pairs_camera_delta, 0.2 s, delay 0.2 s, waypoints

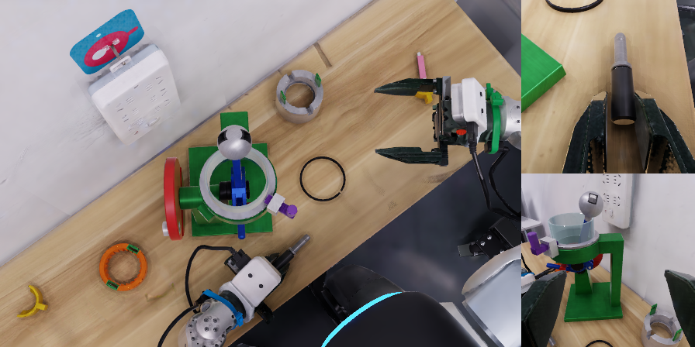R 154 -64 835, -100 -1 4, 2 -98 21, 70. L 27 138 1036, 64 -47 61, 68 72 -15, 16. Camera 1050, 0 -21 -98

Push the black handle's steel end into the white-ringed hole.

R: position x=+0 y=+0 z=+0 rotation rx=-0.3 ry=+0.4 rz=-0.1 grip=-1 | L: position x=+1 y=-8 z=-37 rotation rx=+0.0 ry=+0.2 rz=+0.0 grip=-13
